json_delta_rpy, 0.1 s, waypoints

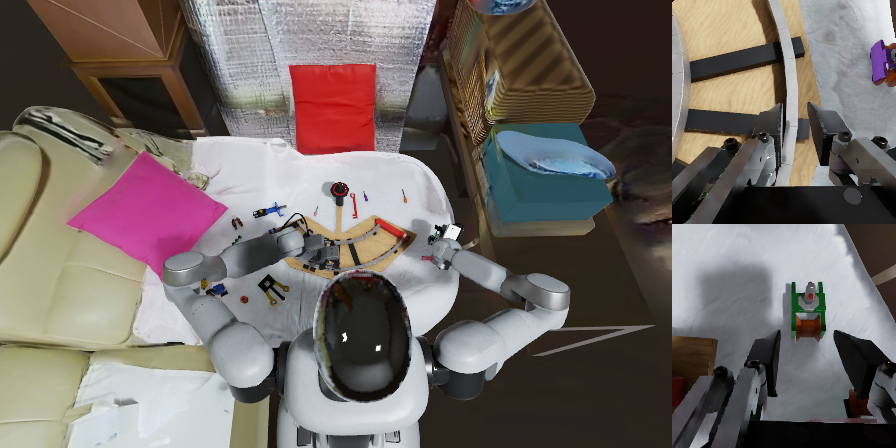R 545 -401 54, 52 -18 -83, -44 -89 -9, 44. L 426 21 101, 1 -57 -82, -100 -3 1, 23. Camera -80 34 1396, 47 -1 -88, -2 -100 -1

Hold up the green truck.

{"right": {"position": {"x": 6.2, "y": -4.1, "z": -18.6}, "rotation": {"roll": -0.3, "pitch": 0.0, "yaw": 0.0}, "grip": 0.46}, "left": {"position": {"x": -0.5, "y": -0.3, "z": -0.1}, "rotation": {"roll": -0.1, "pitch": -0.4, "yaw": -0.2}, "grip": 0.24}}
